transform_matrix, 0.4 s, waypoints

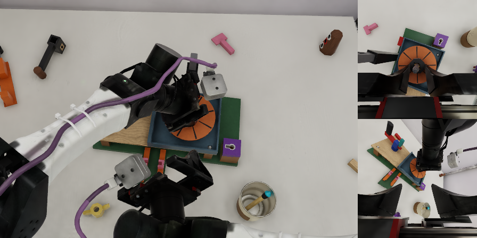R 222 0 186, 95 9 -29, 27 -72 64, 89. L 372 -38 117, 23 -69 -69, -97 -24 -8, 44. Camera -12 22 863, 44 -4 -90, -1 -100 4
right matrix: 0.151 0.269 0.951 0.222 0.689 -0.719 0.094 0.000 0.709 0.641 -0.294 0.186; gripper: 0.089
left matrix: 0.111 -0.967 0.231 0.372 -0.684 -0.243 -0.687 -0.038 0.721 -0.082 -0.689 0.117; gripper: 0.044

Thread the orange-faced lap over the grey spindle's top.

right matrix: 0.151 0.269 0.951 0.222 0.689 -0.719 0.094 0.000 0.709 0.641 -0.294 0.187; gripper: 0.091
left matrix: 0.123 -0.969 0.217 0.371 -0.694 -0.240 -0.679 -0.033 0.709 -0.067 -0.702 0.093; gripper: 0.000
